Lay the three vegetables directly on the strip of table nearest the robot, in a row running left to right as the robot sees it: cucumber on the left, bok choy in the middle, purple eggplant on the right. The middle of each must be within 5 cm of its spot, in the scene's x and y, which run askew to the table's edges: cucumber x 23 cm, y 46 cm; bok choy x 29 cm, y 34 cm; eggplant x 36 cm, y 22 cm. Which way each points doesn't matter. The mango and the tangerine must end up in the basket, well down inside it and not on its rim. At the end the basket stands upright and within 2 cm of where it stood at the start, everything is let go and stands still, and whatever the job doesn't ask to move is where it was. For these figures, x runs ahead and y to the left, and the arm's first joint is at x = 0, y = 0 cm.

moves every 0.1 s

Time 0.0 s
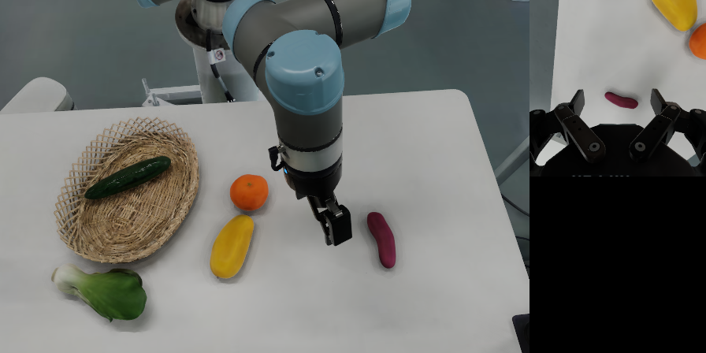C564 R522666313515598485541480411088

R494501502500500500480
R489502505501500501480
R473506512502500502480
R458507519502499502490
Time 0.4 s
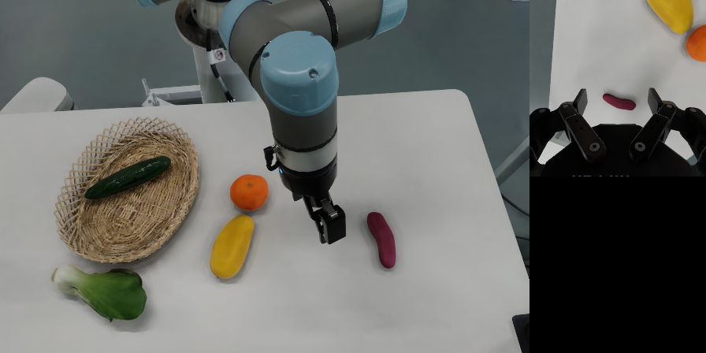C564 R519667314515598486542481411075

R436512529504499504487
R419517537504499505500
R406521543505498506500
R398525547506498506500
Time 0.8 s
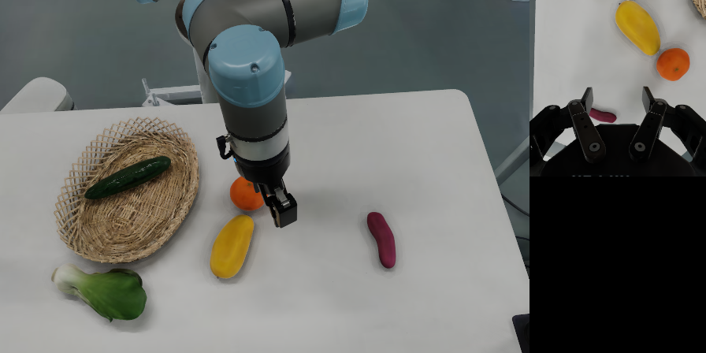C564 R502671322511599489543486411068

R393528550506498506500
R391530551507498506500
R391533551506498507500
R391536551506498507500
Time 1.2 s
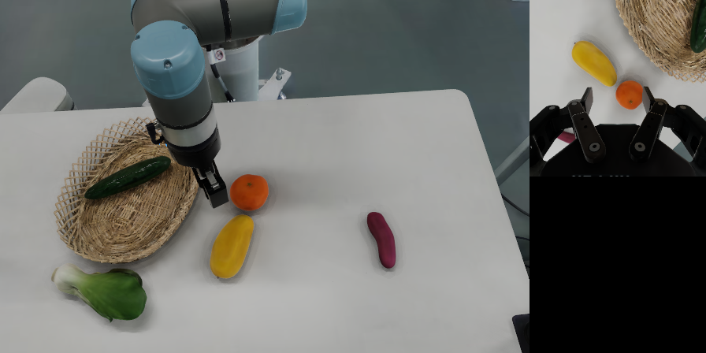C564 R476679334506600495545493411068

R398538548506499506500
R404540545505499506500
R418539539504499504500
R430537533502499503500
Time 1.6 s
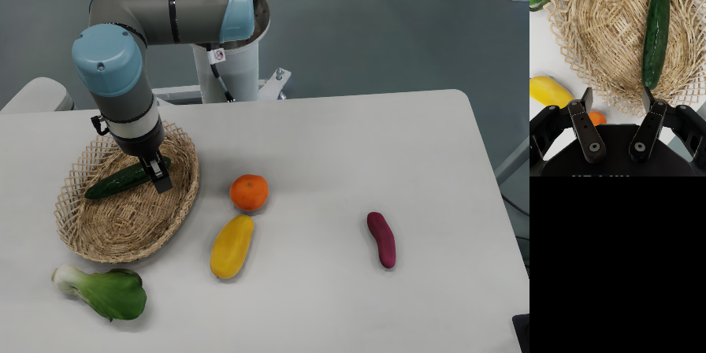C564 R452688344501600499546499411068

R445534526
R458531520
R470525514
R480519510
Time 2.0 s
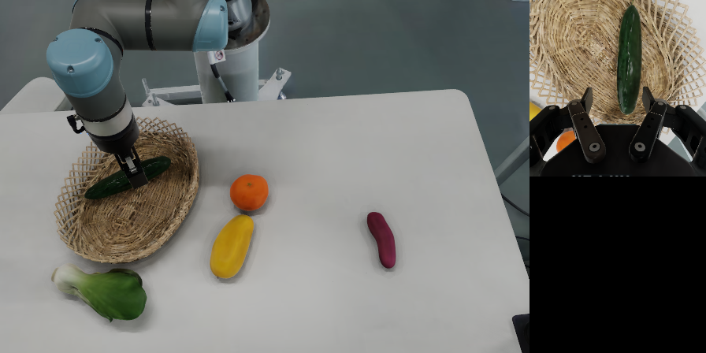C564 R442695349500600500547500412068

R487513506
R493508503
R496504502
R498502501
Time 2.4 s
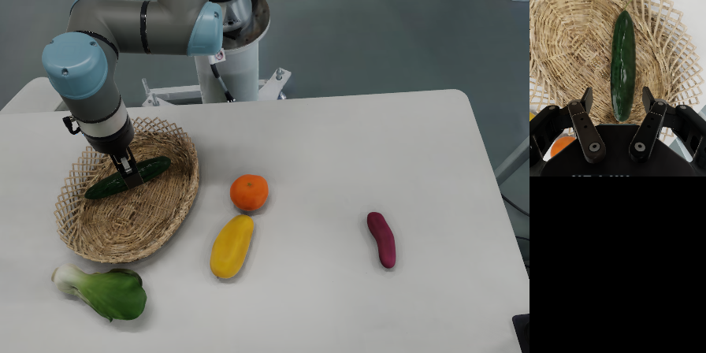C564 R439698351500600500547500412068

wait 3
R498506501
R497512501
R495522502
R494530503
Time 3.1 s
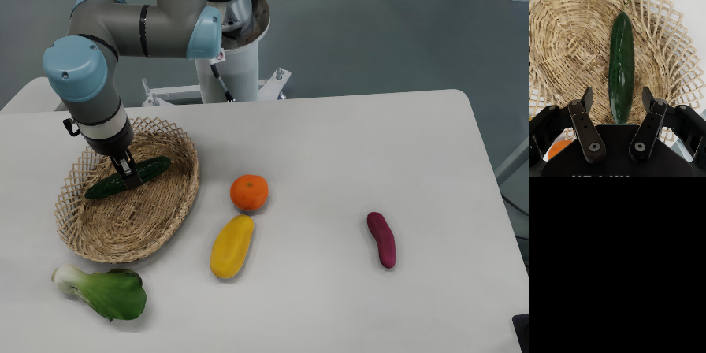C564 R438701351500600500547500412068

R495532502
R497532502
R498525501
R499519501
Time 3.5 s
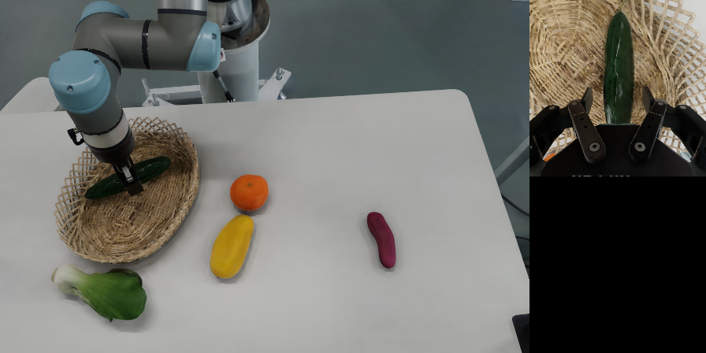C564 R437708352500600500547500412068

R500512500
R500507500
R500504500
hold
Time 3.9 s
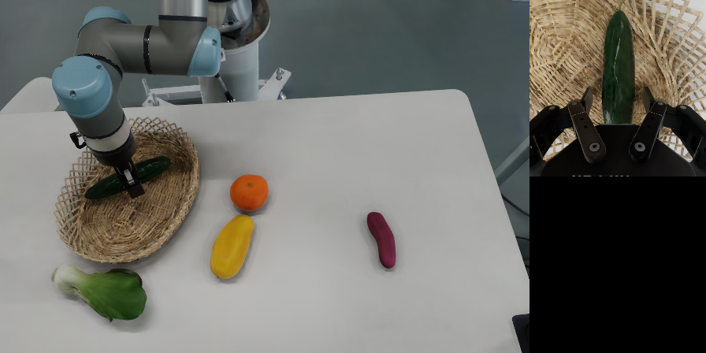C564 R437710352500600500547500412068

hold
hold
hold
hold
R500499500500500500460
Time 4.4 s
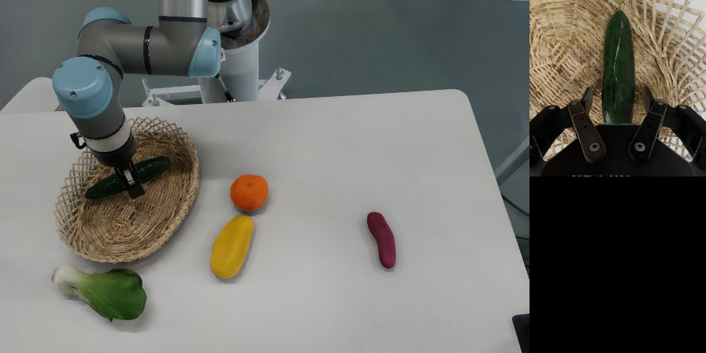C564 R437711352500600500547500412068

R500499500500500500460
R500499500500500500460
hold
R500499500500500500460
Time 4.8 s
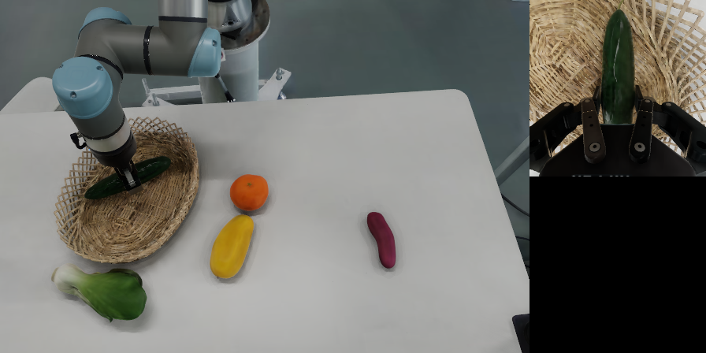C564 R437711352500600500547500412043

R500498500500500500460
R500492499500500500461
R500486499500500500462
R501475499500499500463
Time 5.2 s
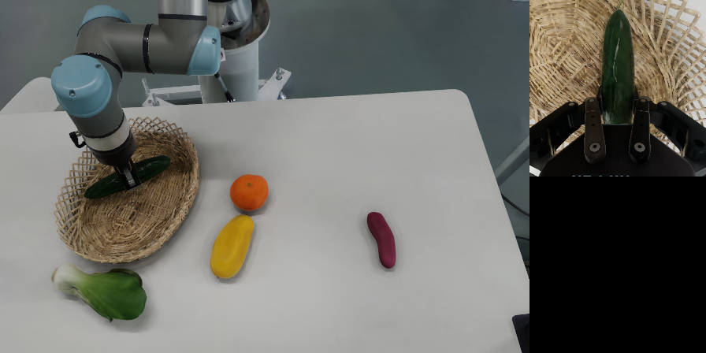C564 R437709352500600500547500412038

R502465500500499500463
R504466501
R506470501500498500490
R506479501
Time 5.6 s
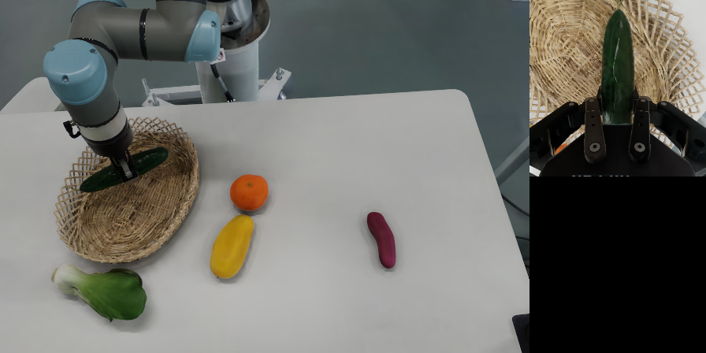C564 R437701352500600500548500412038

R504488500
R503493500
R502497500
hold
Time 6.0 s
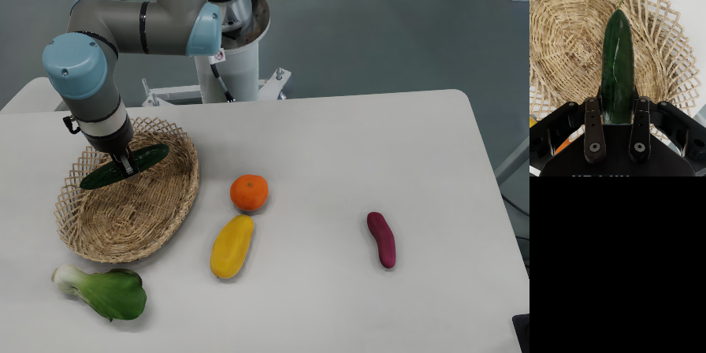C564 R438699352500600500548500413038

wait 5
R504496501500499500490
R508492501500497500490
R524484505500492500490
R538478508500488500490
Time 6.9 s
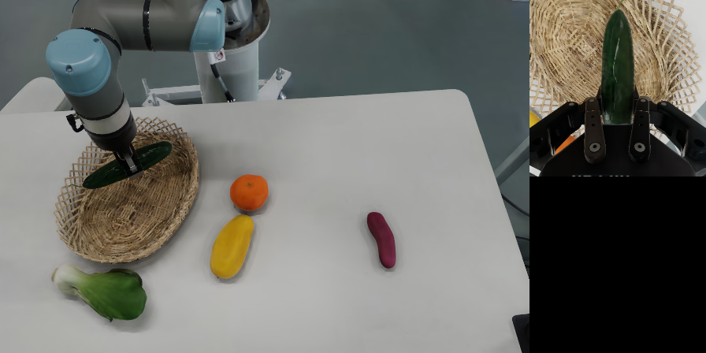C564 R441697352500600500551500414038

R562475513500480500490
R581474517500474500490
R598478521500468500490
R608483524500465500490
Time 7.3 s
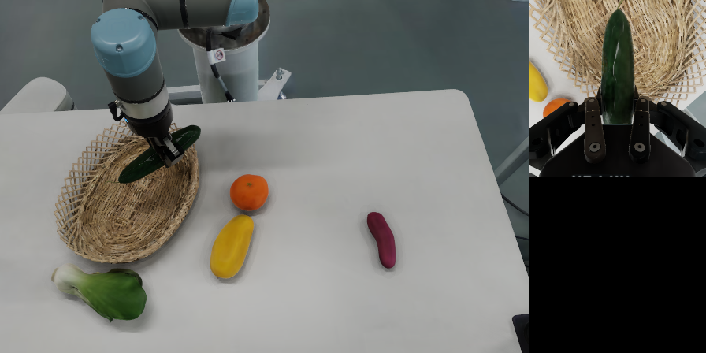C564 R459691356500600500567500426038

R615489526500463500490
R618495527500462500490
R619500527501461500490
R620504527501461500490
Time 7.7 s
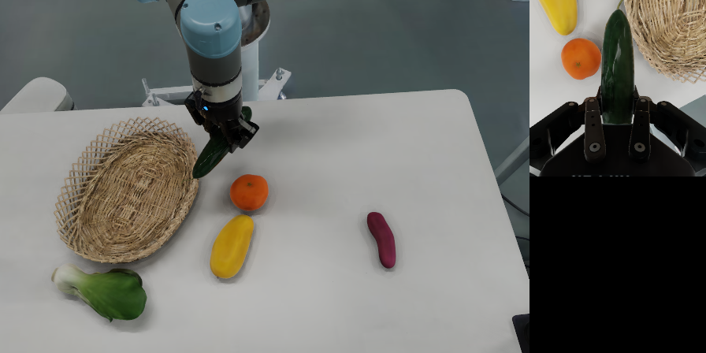C564 R487689361500600500587500450038

R620509527501461500490
R620513527500461500490
R620518527500461500490
R620523527500461500490
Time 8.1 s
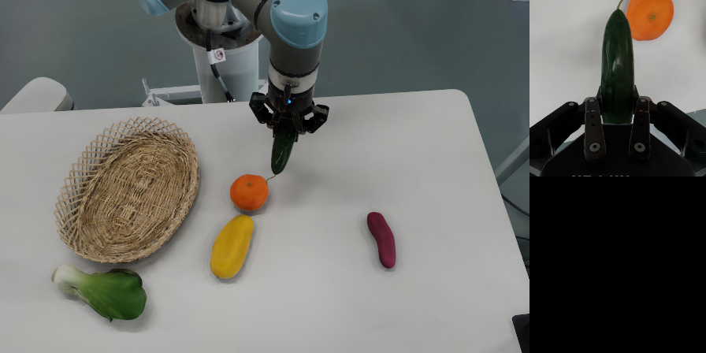C564 R516691367500600500598500481038

R616529526500463500490
R613533524500464500490
R599537522500470500490
R586540519500475500490
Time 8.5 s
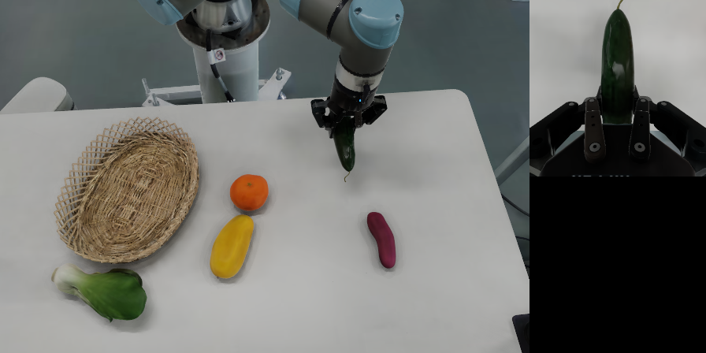C564 R543699373500600500599500511038

R566542515500483500490
R549542511500489500490
R532539507500494500490
R519535504
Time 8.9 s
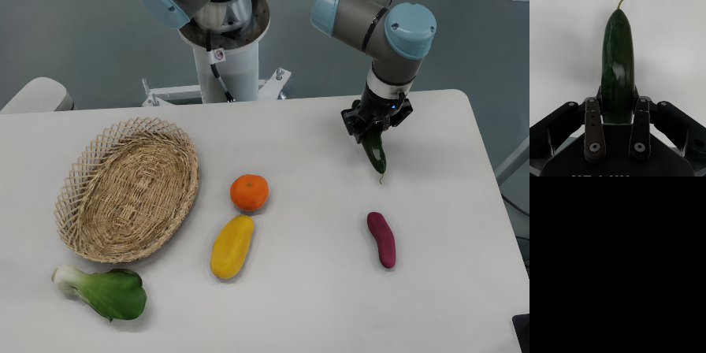C564 R556708376500600500598500522038

R510528502
R504522501
R501515501
R500510501
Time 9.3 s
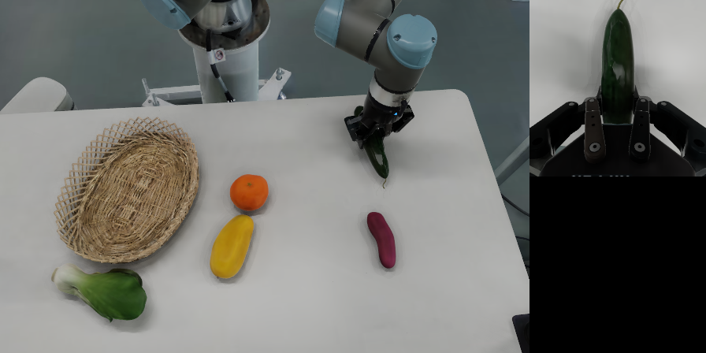C564 R558714376500600500597500523038

R500506501
R500504500
R499503500
R499502500
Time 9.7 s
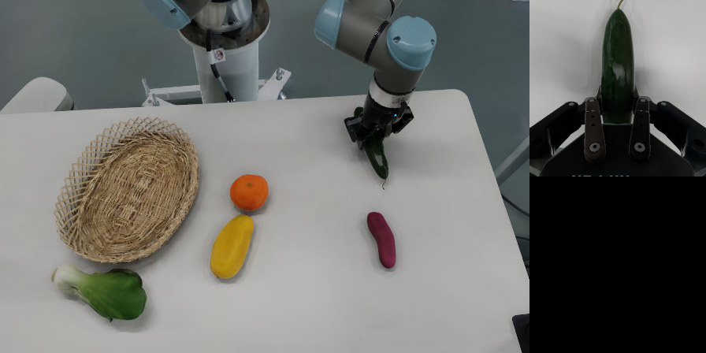C564 R558714377500600500597500523038

hold
hold
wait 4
R500500500500500500525
R500500500500500500525
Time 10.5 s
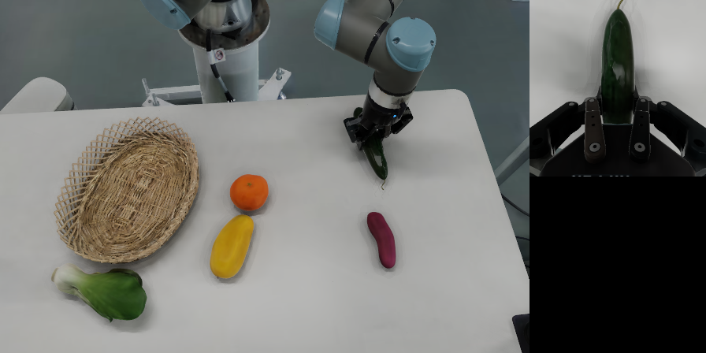C564 R558715377500600500597500523038

R500494500500500500525
R500488500500500500525
R501472495500500500525
R502457489500500500512
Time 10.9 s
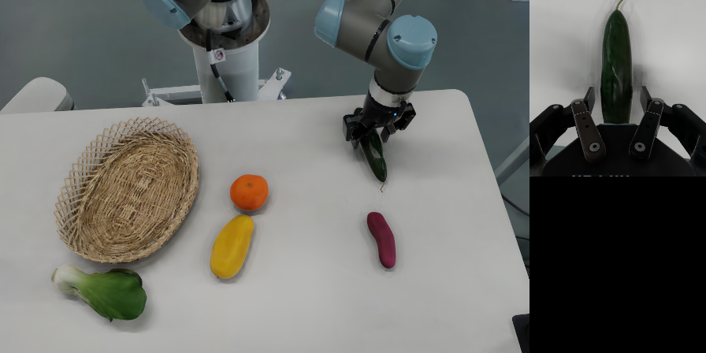C564 R558713376500600500597500523063

R503448465
R503443444
R503452420
R503463403
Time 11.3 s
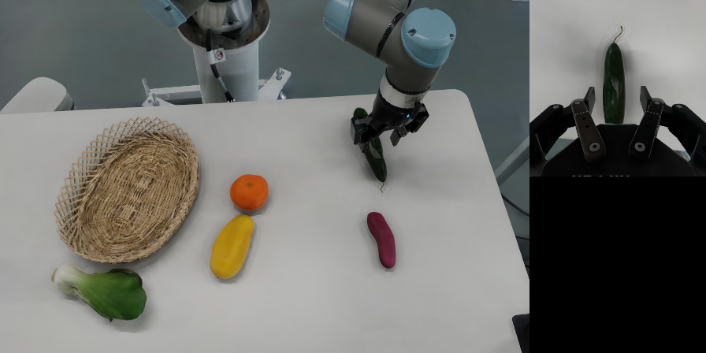C564 R559700365500600500597500523063

R503481398
R502495397
R502507409
R501515421
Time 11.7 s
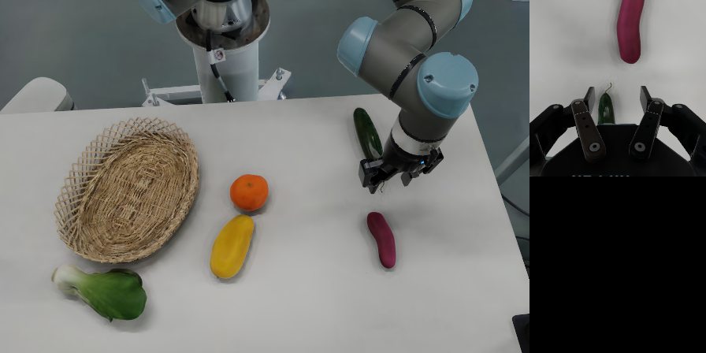C564 R560698341500600500597500523063

R501519439
R501521452
R501519467
R501516478
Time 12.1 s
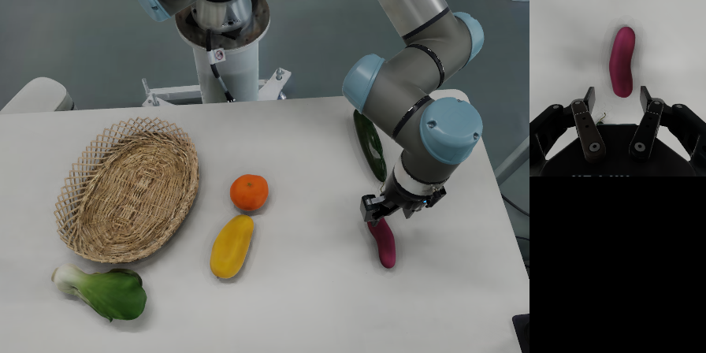C564 R560702328500600500597500523063

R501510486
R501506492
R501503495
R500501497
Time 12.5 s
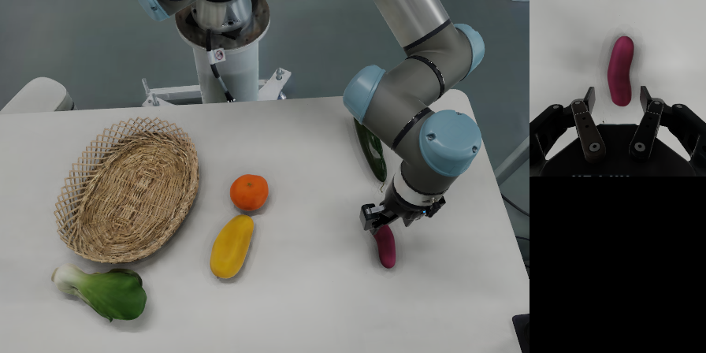C564 R560704326500600500597500523063

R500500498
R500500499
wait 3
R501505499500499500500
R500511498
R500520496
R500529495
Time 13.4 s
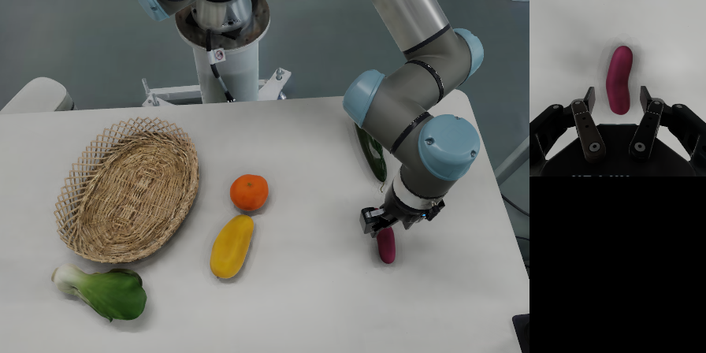C564 R560707325500600500597500524063

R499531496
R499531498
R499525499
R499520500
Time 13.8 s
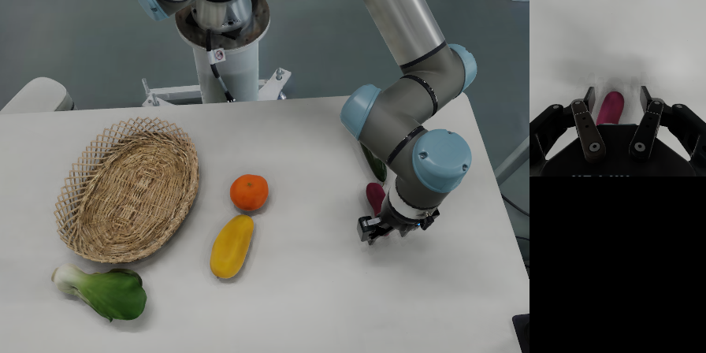C564 R560713324500600500597500524063

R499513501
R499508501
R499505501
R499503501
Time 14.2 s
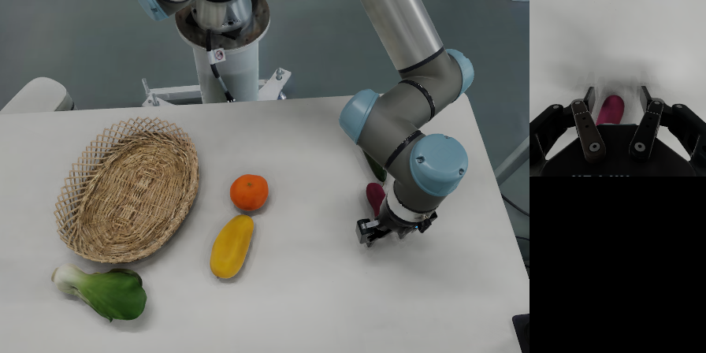C564 R560716324500600500597500524063

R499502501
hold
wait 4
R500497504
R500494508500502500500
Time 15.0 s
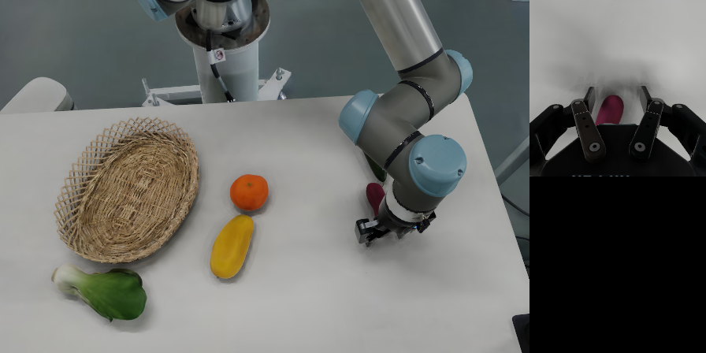C564 R560716324500600500597500524063

R501490519500504500500
R502484529500506500500
R502489535499507500500
R502495538499508499500
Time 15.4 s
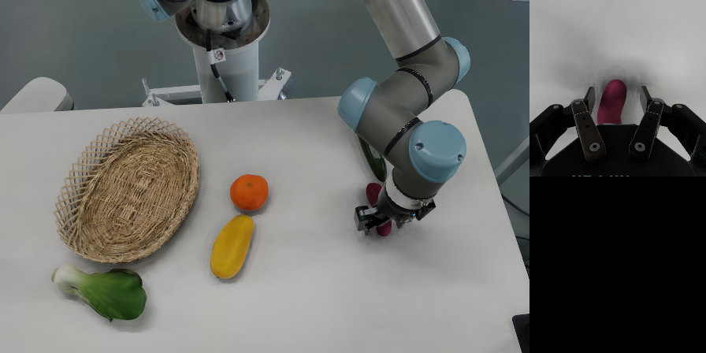C564 R560714330499600501598501519063

R502501534499507499500
R502505530500506499500
R502506523500504500500
R502505517
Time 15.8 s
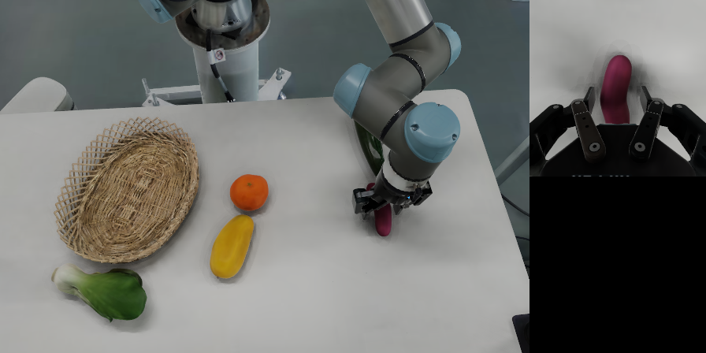C564 R560716338500600500599500514063

R502503510
R502501506
R501499503
R501498501
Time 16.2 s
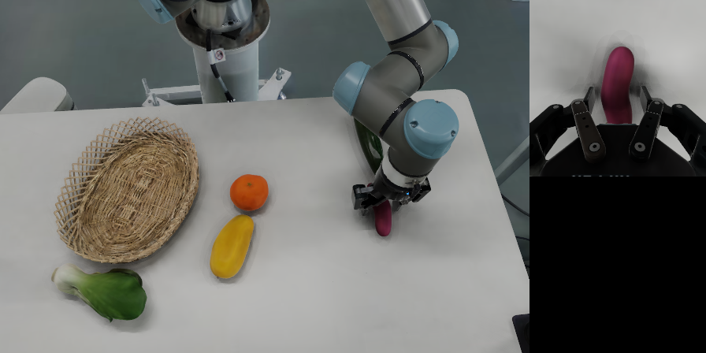C564 R560717340499600501599501513063

R501497500
R501497500
R501497500
R501498500
hold
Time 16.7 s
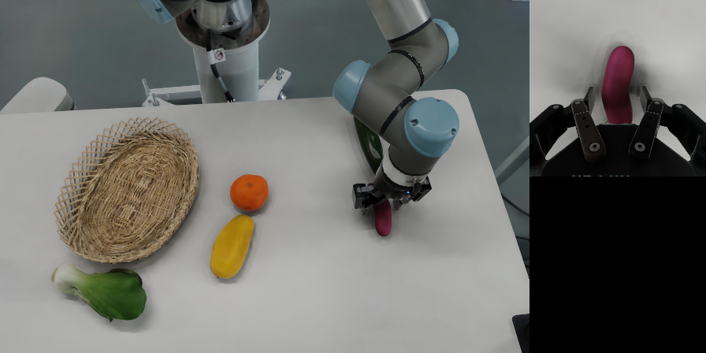C564 R560716340499600500599500514063

hold
hold
hold
R500501500500500500460
R500500500500500500460
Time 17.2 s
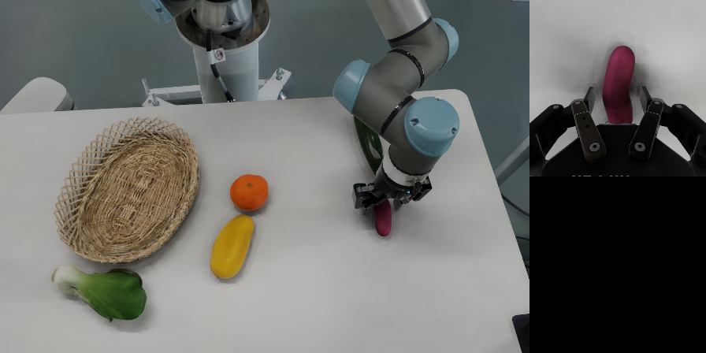C564 R560716340500600500599500514063

R500500500500500500460
hold
R500500500500500500460
R500500500500500500460
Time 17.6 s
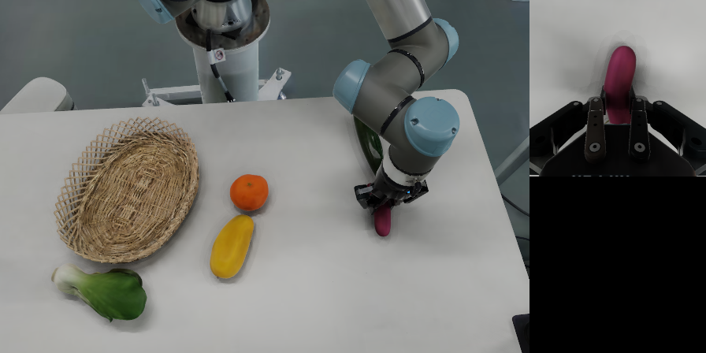C564 R560716340500600500599500514030

R500493500500500500471
R500487500500500500471
R494474502500501500471
R490464504500503500490
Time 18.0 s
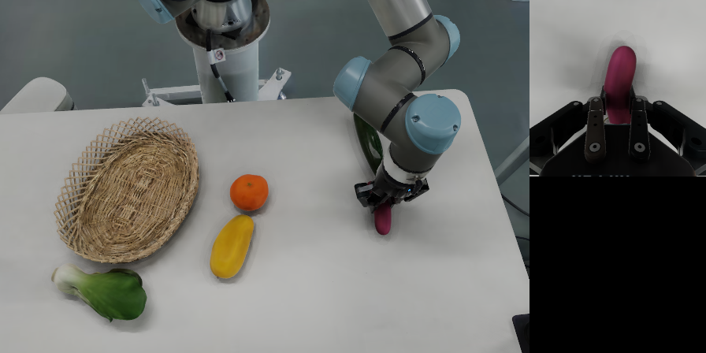C564 R560713340500600500599500513030

R487465505500503500490
R485470506500504500490
R488480505
R492488504
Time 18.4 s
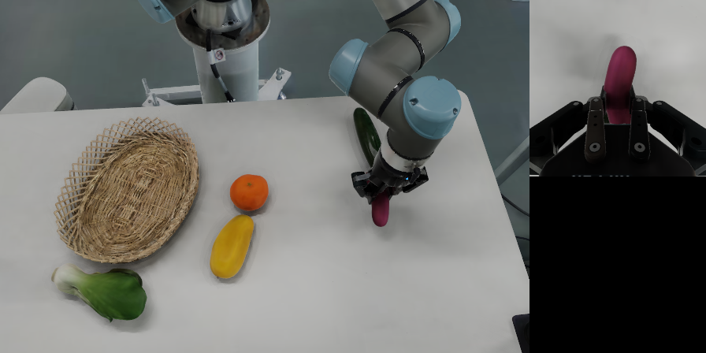C564 R557706341500600500599500511030

R495494502
R497497501
R498499500
hold
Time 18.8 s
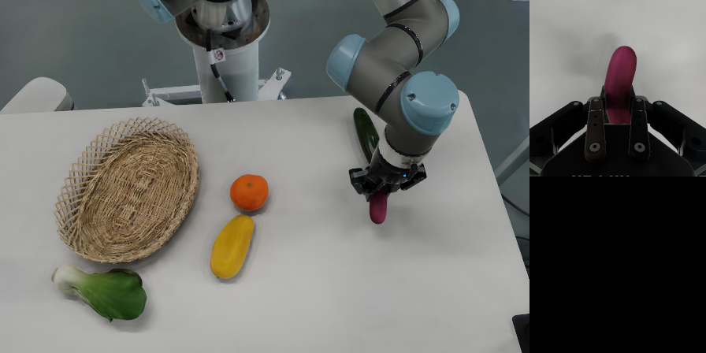C564 R556705342500600500600500510030

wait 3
R497497502
R493494504500501500490
R478486510500505500490
R465478516500508500490
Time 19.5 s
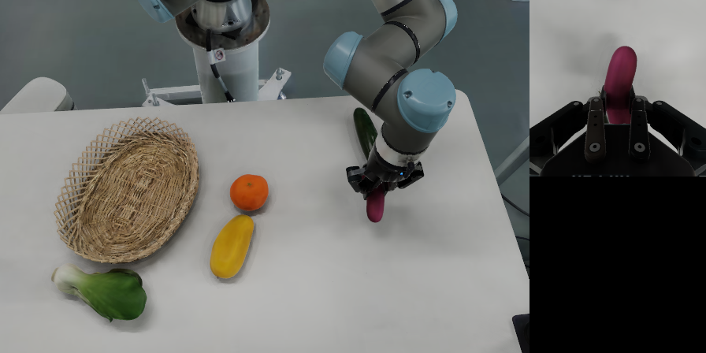C564 R554703343500600500600500508029

R444472526500513500490
R426468534500517500490
R411471541500520500490
R401475546500522500490
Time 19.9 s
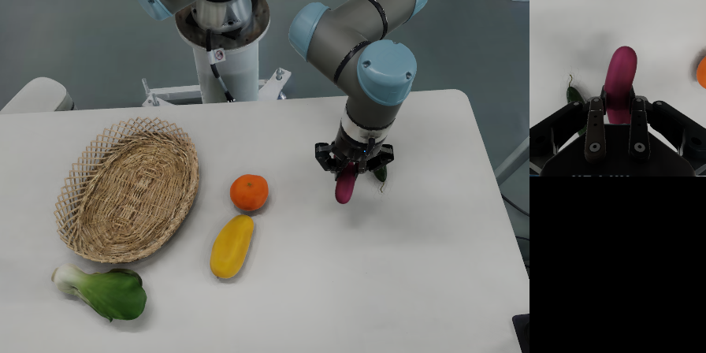C564 R537696350499600500600501496029

R394484549500523500490
R391492551500524500490
R393506550500524499490
R397518548499524499490
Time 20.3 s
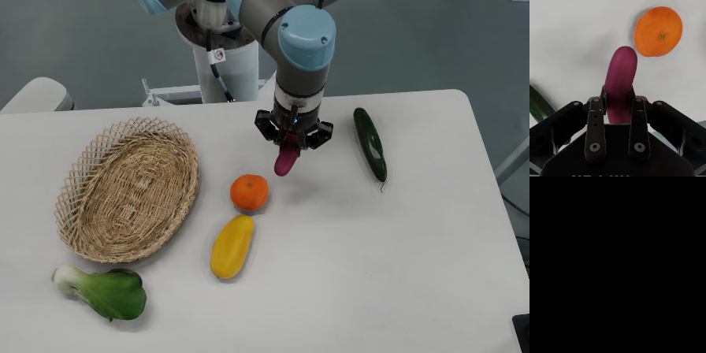C564 R511694361500600500597501476029

R414533541499519499490
R430544534500514500490
R452548524500509500490
R470549515500505500490
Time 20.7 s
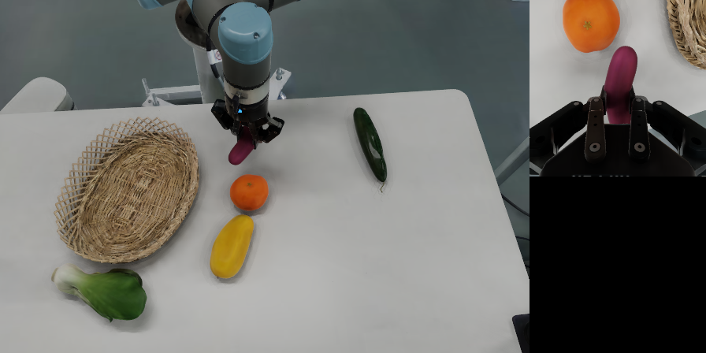C564 R493703370500600500593500463029

R483544509
R492539505
R496530502
R498522501
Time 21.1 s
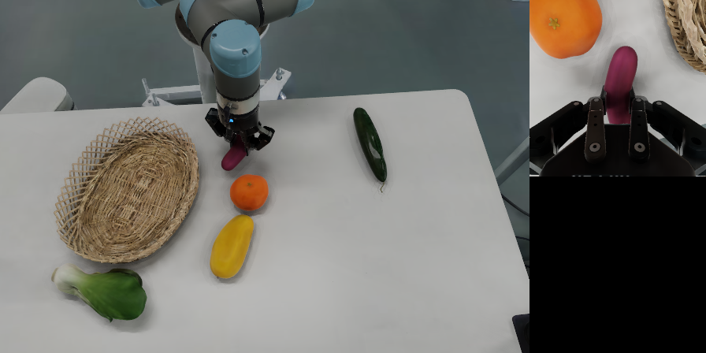C564 R490712371500600500592500462029

R499514501
R500508501
R500505501
R500503500
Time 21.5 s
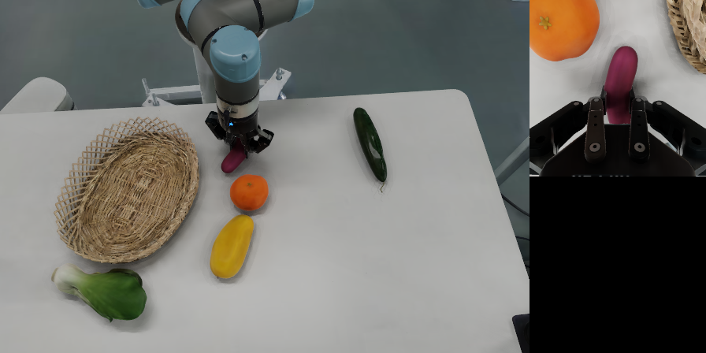C564 R490715371500600500592500462029

hold
hold
hold
hold
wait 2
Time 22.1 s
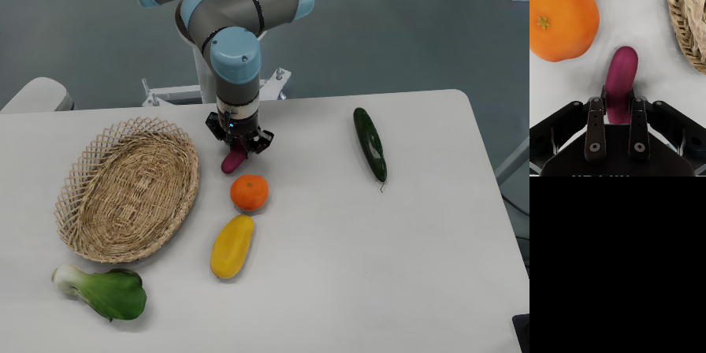C564 R490715371500600500592500462029

R500499500500500500540
R500499500500500500540
R500493500500500500540
R500488500500500500540
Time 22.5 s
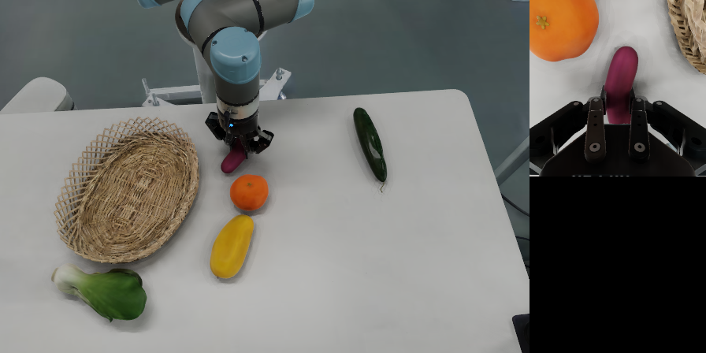C564 R490715371500600500592500462030

R500472492500500500540
R499459484500499500540
R498451460500498500527
R496447438500497500519
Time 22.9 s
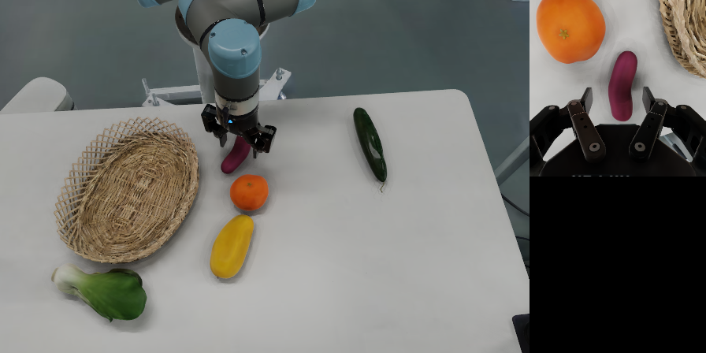C564 R490707367500600500593500463072

R494453416500496500519
R493461400500496500512
R492475396500496500500
R492487396500496500500
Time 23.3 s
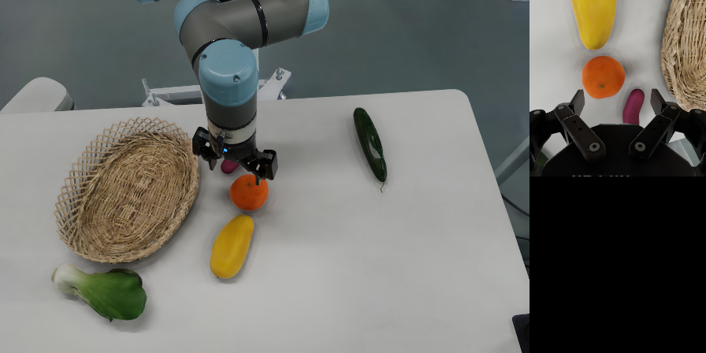C564 R489697345500600500594500466088

R492500408500496500500
R493509420500496500500
R494516439
R496521453
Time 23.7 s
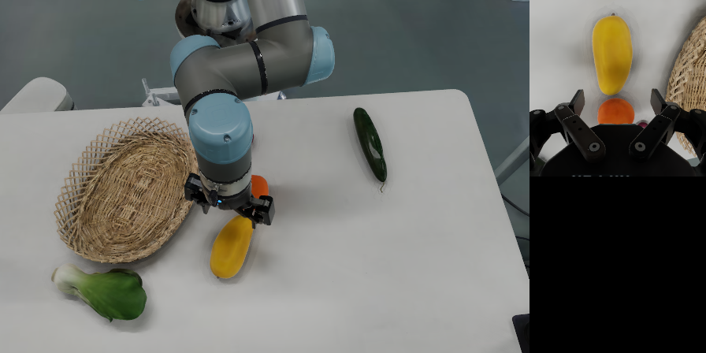C564 R487698325500600500595500469088

R497520468
R498517479
R499512487
R499507493
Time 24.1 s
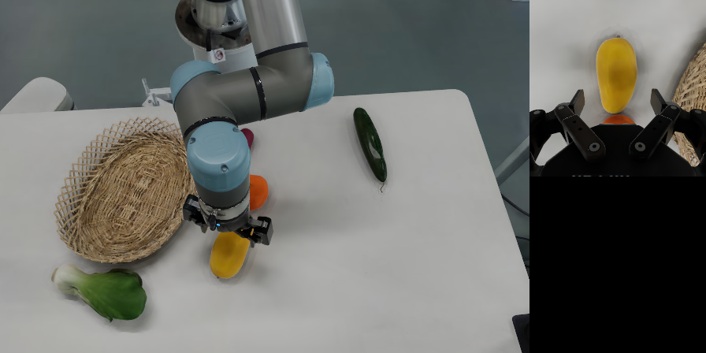C564 R487702320500600500595500469088

R500504496
R500502498
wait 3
R500507499
R500513499
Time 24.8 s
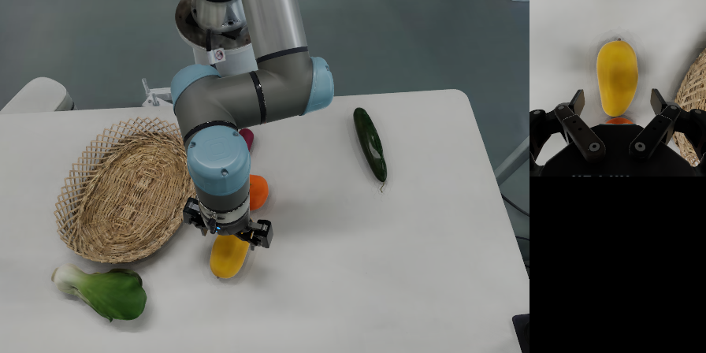C564 R487703318500600500595500469088

R500524499
R499533500
R499535501
R499535501
